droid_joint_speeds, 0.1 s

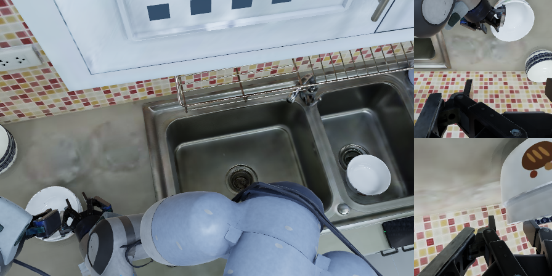R joints 34 35 23 -114 -132 137 157, 459 309 91, 79 38 -48, -31 93 22, 40. L joints 5 -63 7 -159 2 125 8, 345 313 403, 48 1 -88, -2 100 0, 88. Camera 141 18 1113, 38 -8 -92, -20 -98 0

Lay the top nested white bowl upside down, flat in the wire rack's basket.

[-0.01, 0.03, 0.01, 0.01, -0.02, -0.02, 0.00, 0.54, 0.00, 0.00, 0.00, 0.00, 0.00, 0.00, 0.00, 0.00]
